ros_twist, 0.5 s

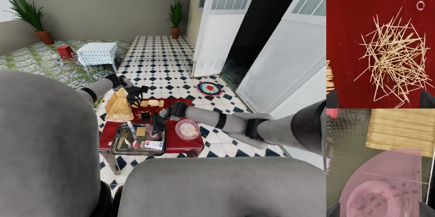R 400 116 50, -7 50 -86, 99 14 0, 51. L 578 209 100, -7 -37 -93, -98 18 1, 59. Base. Camera 65 61 580, 69 -1 -72, -1 -100 0

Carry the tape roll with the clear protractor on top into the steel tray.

right_twist: {linear: {x: -0.005, y: 0.002, z: -0.011}, angular: {x: 0.00, y: 0.01, z: 0.01}}
right_gripper: {position: 0.047}
left_twist: {linear: {x: 0.001, y: 0.001, z: 0.000}, angular: {x: 0.00, y: 0.00, z: 0.00}}
left_gripper: {position: 0.060}
cmd_vel: {linear: {x: 0.000, y: 0.000}, angular: {z: 0.000}}
